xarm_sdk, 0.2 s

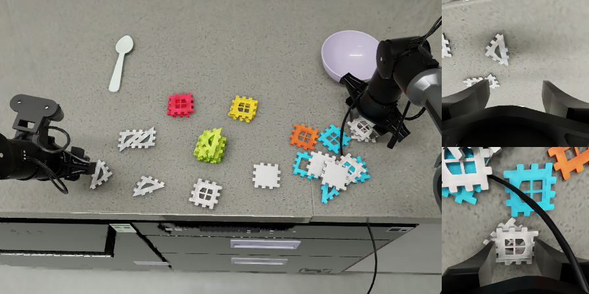R 405 -274 19, 9 -1 -100, 79 61 7, 47. L 288 299 90, 43 -13 -89, 19 98 -5, 62. Camera 4 -5 715, 45 4 -89, 2 -100 -3
right.set_servo_cartesian([405.4, -273.9, 19.0, 176.1, 3.7, 127.3])
right.set_gripper_position(467)
left.set_servo_cartesian([288.3, 299.4, 90.2, -176.9, 26.7, 170.2])
left.set_gripper_position(615)

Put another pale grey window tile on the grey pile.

right.set_servo_cartesian([405.7, -273.9, 27.4, 176.1, 3.7, 127.3])
right.set_gripper_position(17)
left.set_servo_cartesian([288.3, 299.4, 90.2, -176.8, 26.7, 170.3])
left.set_gripper_position(621)
